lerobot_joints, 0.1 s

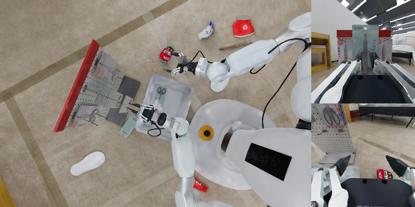R joints -49 22 -23 112 66 8 39, 508 -304 311, 91 0 -42, 0 -100 -1, 95. L joints 32 -70 39 -88 -11 -18 -66, 586 11 472, 94 -1 35, -1 -100 -1, 18. Camera 465 -18 1184, 1 -4 -100, -93 -37 0
{"right_j1.pos": -49.5, "right_j2.pos": 22.4, "right_j3.pos": -23.1, "right_j4.pos": 112.5, "right_j5.pos": 65.9, "right_j6.pos": 8.4, "right_j7.pos": 39.3, "right_grip.pos": 99, "left_j1.pos": 32.3, "left_j2.pos": -69.6, "left_j3.pos": 38.6, "left_j4.pos": -88.2, "left_j5.pos": -11.2, "left_j6.pos": -18.3, "left_j7.pos": -66.1, "left_grip.pos": 19}

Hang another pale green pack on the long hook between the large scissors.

{"right_j1.pos": -49.5, "right_j2.pos": 22.4, "right_j3.pos": -23.1, "right_j4.pos": 112.5, "right_j5.pos": 65.9, "right_j6.pos": 8.4, "right_j7.pos": 39.3, "right_grip.pos": 100, "left_j1.pos": 31.8, "left_j2.pos": -69.9, "left_j3.pos": 38.4, "left_j4.pos": -87.2, "left_j5.pos": -11.7, "left_j6.pos": -18.8, "left_j7.pos": -65.5, "left_grip.pos": 5}
